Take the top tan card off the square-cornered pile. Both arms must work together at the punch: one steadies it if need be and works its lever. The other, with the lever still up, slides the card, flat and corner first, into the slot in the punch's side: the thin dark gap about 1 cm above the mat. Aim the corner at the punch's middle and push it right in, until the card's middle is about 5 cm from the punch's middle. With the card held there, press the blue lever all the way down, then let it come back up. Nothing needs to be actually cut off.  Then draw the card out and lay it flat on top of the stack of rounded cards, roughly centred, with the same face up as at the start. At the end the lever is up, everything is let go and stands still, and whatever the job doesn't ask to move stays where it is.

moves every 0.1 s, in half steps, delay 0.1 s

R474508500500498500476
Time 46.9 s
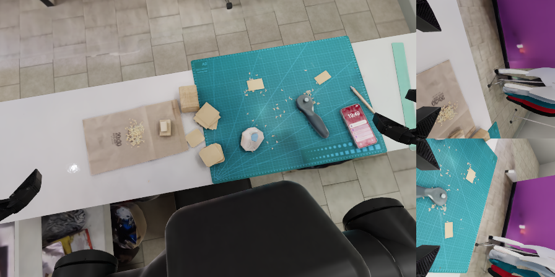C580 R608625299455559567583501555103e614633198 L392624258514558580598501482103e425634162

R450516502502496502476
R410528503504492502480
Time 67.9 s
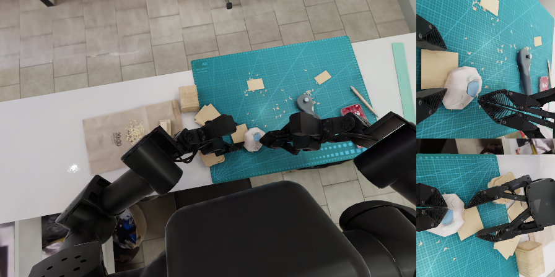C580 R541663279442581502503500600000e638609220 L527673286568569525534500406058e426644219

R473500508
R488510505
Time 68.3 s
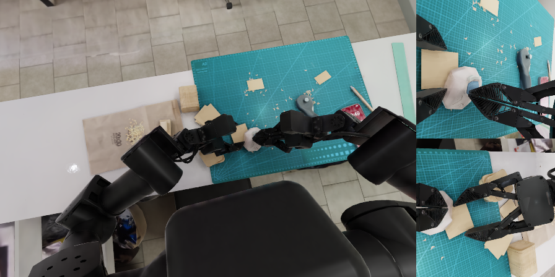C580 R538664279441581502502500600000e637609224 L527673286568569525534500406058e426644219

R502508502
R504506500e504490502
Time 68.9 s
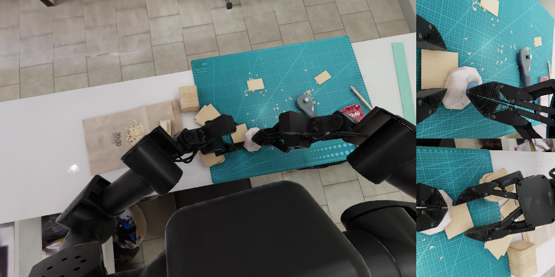C580 R537664280441581502502499600000e638608225 L527673286568569525534500406058e426644219

R502504500
hold
hold
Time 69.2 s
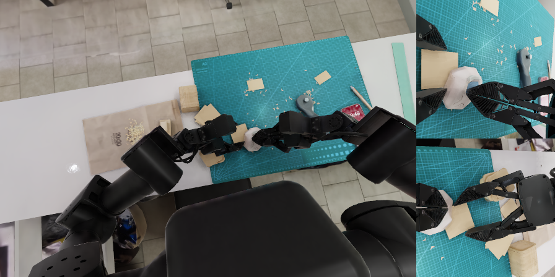C580 R538665280441581502502499600000e638608225 L527673286568569525534500406058e426644219

hold
R502502500
R502504500
R500504500
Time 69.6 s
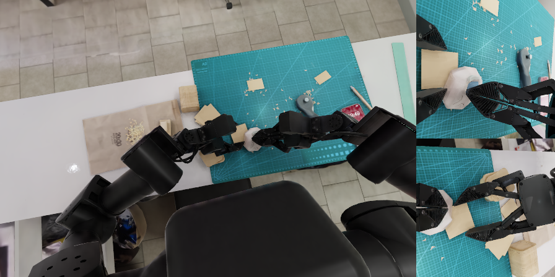C580 R538665280441581502502499600000e638608225 L527673286568569525534500406058e426644219

hold
hold
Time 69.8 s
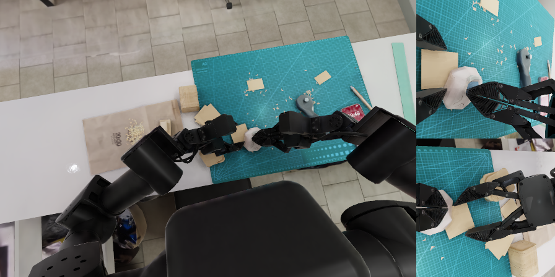C580 R538665280441581502502499600000e638608225 L527673286568569525534500406058e426644219

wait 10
R502504500
R502506500
R502506500
R502506500
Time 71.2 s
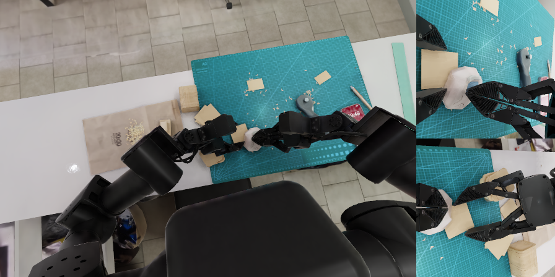C580 R537665280441581502502499600000e638608225 L527673286568569525534500406058e426644219

R502506500
R502506500
R502506500
R504506500
R504506500
R504506500
R504506500
R504506500
R504506500
R504506500
R504506500
R500492504
R495478508
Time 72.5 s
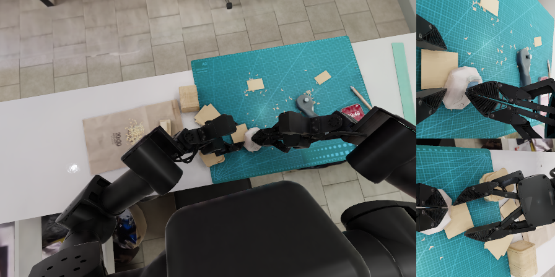C580 R537665280441581502502499600000e638608225 L527673286568569525534500406058e426644219

R475484512
R453494517
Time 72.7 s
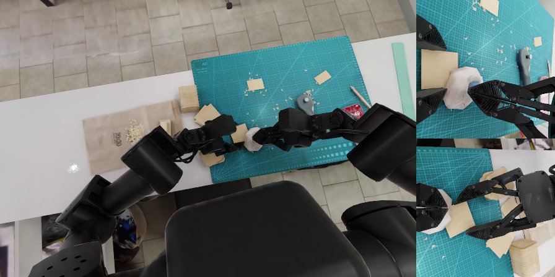C580 R537664281442581501504501600000e637609228 L527673286568569525534500406058e426644219

R461506511
R477512510
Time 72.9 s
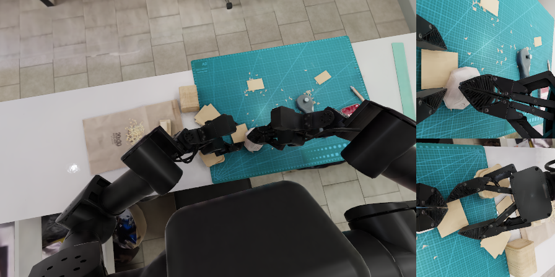C580 R532665282442582501503500600000e636611233 L527673286568569525534500406058e426644219

R488512503 L498500502
R492504501 L494500504
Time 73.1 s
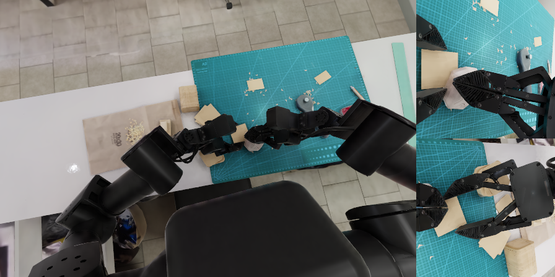C580 R532667282442582501503501600000e635612234 L527673286568569525534500406058e426644219

R494498504 L479500510
R496496504 L467502516
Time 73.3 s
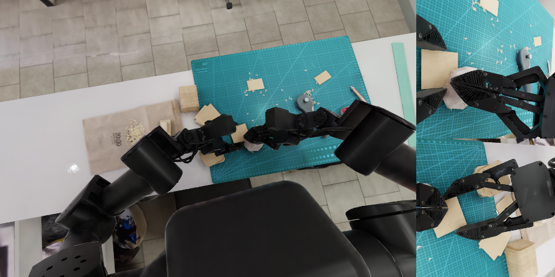C580 R531667282442581501503500600000e635612234 L526673286569568524533500406058e425644219

R496494504 L458502523
R496494502e504490504 L456502521
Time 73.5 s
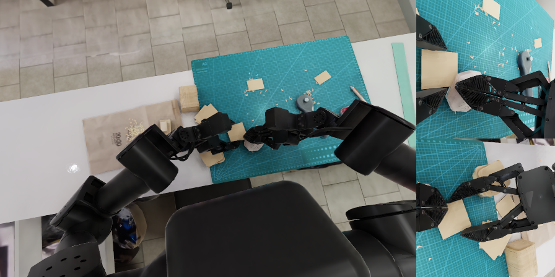C580 R531667282442581501503501600000e635612234 L524673287569568524533500406058e423643218

R496494502e506488504 L467496516
R498496502 L479488510
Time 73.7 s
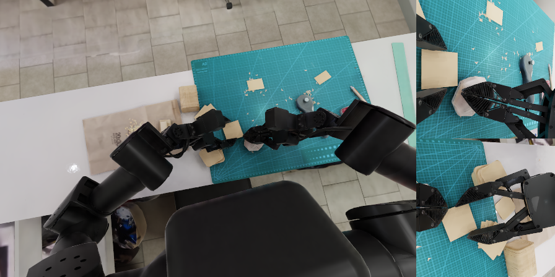C580 R531667282442581501503500600000e635611235 L519672289569569525533500406058e421642218

R502474504 L484458499
R508454503 L481432489
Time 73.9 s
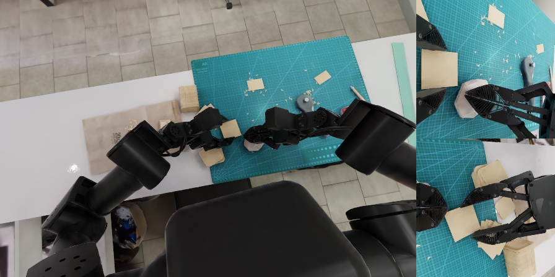C580 R532666282442581501503501600000e636610235 L518670289568569524534499406058e420641219

R521438510 L480428472
R535434511 L481438456502502498500
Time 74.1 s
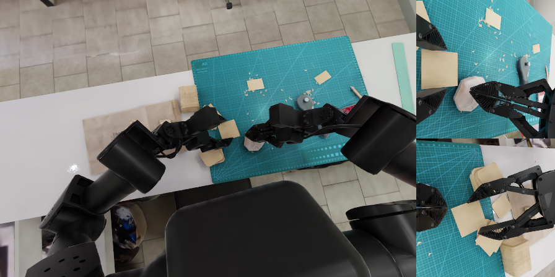C580 R533661283441581501502500600000e636609235 L516664287568569524534500406058e420640219

R551442514 L479460438
R557450514 L475476432
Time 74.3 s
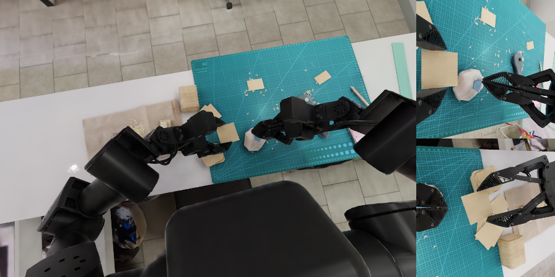C580 R538653284441581501502500600000e638607232 L514657280569568524532501405058e418640217

R547464512 L477494434
R537476511 L478504444498502500500
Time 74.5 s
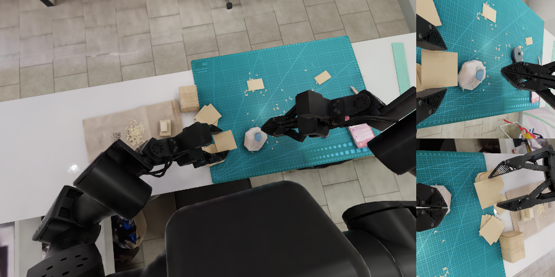C580 R543649285442581501502500600000e639606229 L512656275569568524532501405058e416640213

R518490503 L486506469e474488466
R504498500 L493506487
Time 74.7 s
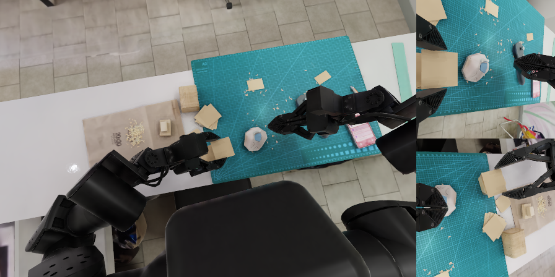C580 R546647286442581502502500600000e639605226 L511656270570568523531500405058e414639209

L494500504
L496500504
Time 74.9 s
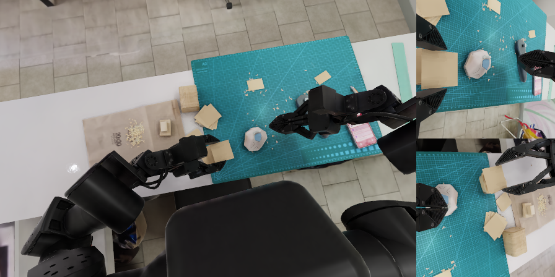C580 R547647286442581502503500600000e639605226 L511657269569568522531499405058e413638208

R496500498 L496500502
R496500498 L496500502
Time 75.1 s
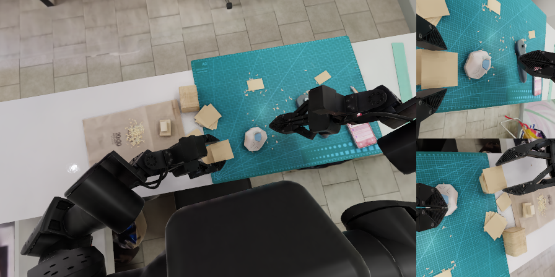C580 R546647286442581502503500600000e639605226 L510657269569568523531500405058e413638208

hold
hold
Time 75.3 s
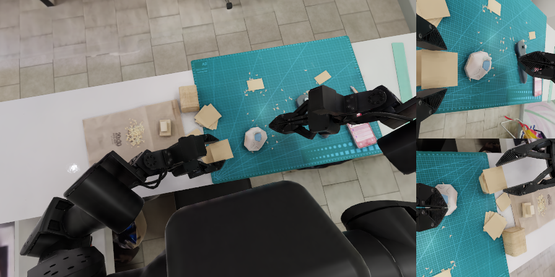C580 R546647286441581502503500600000e639605226 L510657269569568523532500405058e413638208

hold
hold
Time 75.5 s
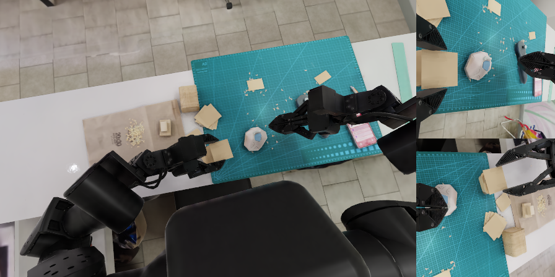C580 R546647286441581502503500600000e639605226 L510657269569569523532500405058e412638207

L488506495
L477512492502500498500
L467526488
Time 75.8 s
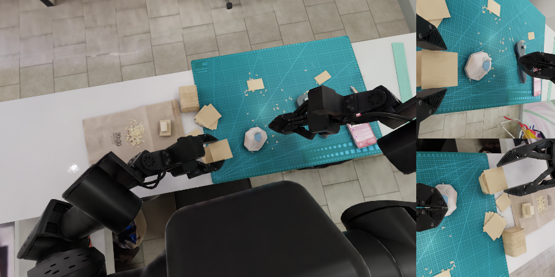C580 R546647286441581502503500600000e639605226 L509656269570567524531501405058e411637205

L461538483500498500500
L469542486e464460439
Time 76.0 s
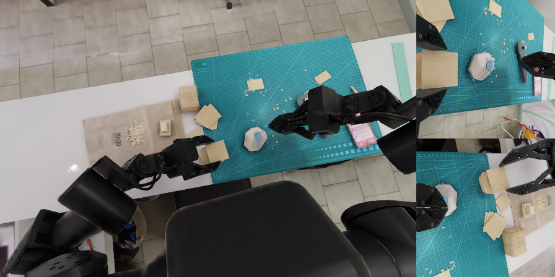C580 R546647286441581502503500600000e639605226 L505659268571566525531503405058e406633197

L477546486
L486532493
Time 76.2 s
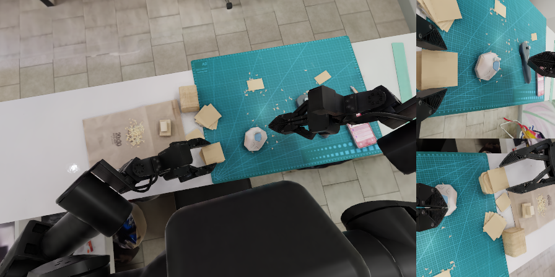C580 R546647286441581502503500600000e639605226 L504662267571566525531502405058e404630193

L492524497
L498512500
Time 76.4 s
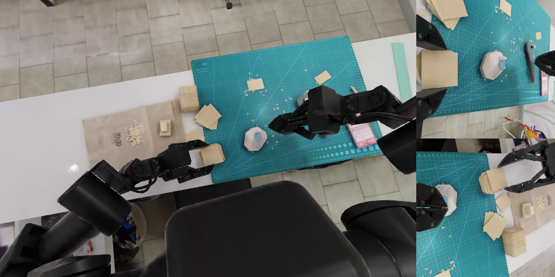C580 R546647286441581502503500600000e639605226 L503664267570567525532502405058e403629191

L500508498
L500504498
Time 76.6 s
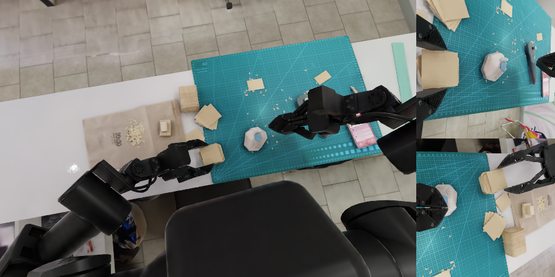C580 R546647286441581502503500600000e639605226 L502665267570567525532502405058e403629191

L500504498
L500504498
L500504498
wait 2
R500500500500500500540 L500502500500500498524
